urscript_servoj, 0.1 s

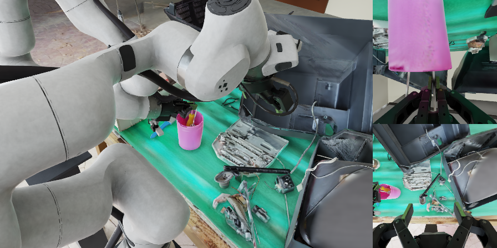R joints -3 -64 -7 -159 -4 127 -5, 353 -365 424, 52 -2 -85, -1 -100 2, 85. L joints 9 8 -56 -150 136 129 26, 442 -30 174, 90 -22 -38, 24 97 0, 6. Camera -179 -629 865, 52 53 -67, 72 -70 0
servoj([-0.0572, -1.1140, -0.1241, -2.7829, -0.0648, 2.2172, -0.0836]) # right
rq_move(1) # right
servoj([0.1622, 0.1327, -0.9699, -2.6174, 2.3800, 2.2592, 0.4551]) # left
rq_move(238) # left

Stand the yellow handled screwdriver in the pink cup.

rq_move(0) # right
servoj([0.1614, 0.1959, -0.9629, -2.6247, 2.4355, 2.2007, 0.4467]) # left
rq_move(254) # left
